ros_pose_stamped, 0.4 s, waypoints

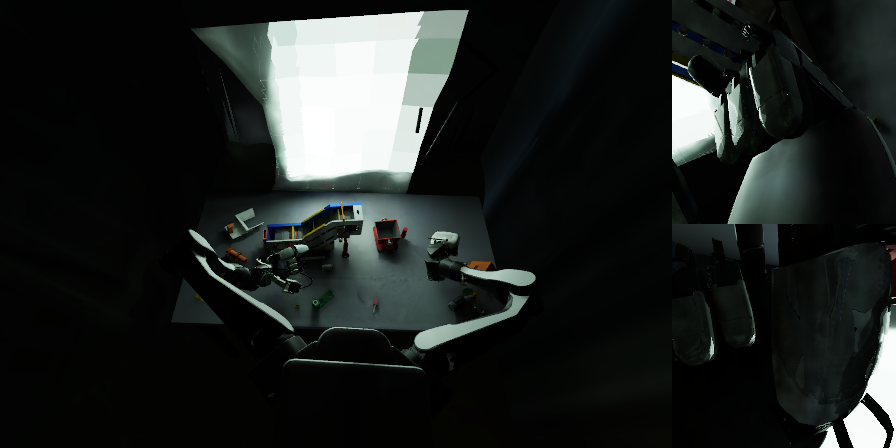R 431 -309 57, 11 14 -98, -86 51 -2, 28, tips 30 98 74, 32 44 78, 27 73 8, 43 70 -3, 56 69 -17. L 365 170 160, 75 -60 28, 37 3 -93, 15, tips 28 -89 78, 28 -47 80, 22 -72 16, 38 -71 6, 54 -70 -5. Camera -198 31 1221, 54 4 -84, 9 -100 2
right_pose: {position: {x: 0.4310, y: -0.3090, z: 0.0566}, orientation: {x: -0.494, y: 0.865, z: 0.036, w: 0.083}}
right_gripper: {position: 0.0276}
right_thumb: {thumb_x: 0.0299, thumb_y: 0.0977, thumb_z: 0.0735}
right_index: {index_x: 0.0323, index_y: 0.0445, index_z: 0.0779}
right_middle: {middle_x: 0.0267, middle_y: 0.0733, middle_z: 0.0080}
right_ring: {ring_x: 0.0429, ring_y: 0.0704, ring_z: -0.0033}
right_little: {little_x: 0.0561, little_y: 0.0692, little_z: -0.0173}
left_pose: {position: {x: 0.3653, y: 0.1702, z: 0.1601}, orientation: {x: -0.188, y: 0.571, z: -0.672, w: 0.433}}
left_gripper: {position: 0.0150}
left_thumb: {thumb_x: 0.0275, thumb_y: -0.0891, thumb_z: 0.0776}
left_index: {index_x: 0.0279, index_y: -0.0472, index_z: 0.0796}
left_middle: {middle_x: 0.0216, middle_y: -0.0721, middle_z: 0.0165}
left_ring: {ring_x: 0.0375, ring_y: -0.0714, ring_z: 0.0060}
left_little: {little_x: 0.0543, little_y: -0.0697, little_z: -0.0053}

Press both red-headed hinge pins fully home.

right_pose: {position: {x: 0.4312, y: -0.3089, z: 0.0568}, orientation: {x: -0.495, y: 0.864, z: 0.036, w: 0.083}}
right_gripper: {position: 0.0317}
right_thumb: {thumb_x: 0.0299, thumb_y: 0.0975, thumb_z: 0.0735}
right_index: {index_x: 0.0324, index_y: 0.0451, index_z: 0.0777}
left_pose: {position: {x: 0.3612, y: 0.1760, z: 0.1399}, orientation: {x: -0.334, y: 0.524, z: -0.651, w: 0.435}}
left_gripper: {position: 0.0043}
left_thumb: {thumb_x: 0.0277, thumb_y: -0.0863, thumb_z: 0.0766}
left_index: {index_x: 0.0281, index_y: -0.0499, index_z: 0.0784}
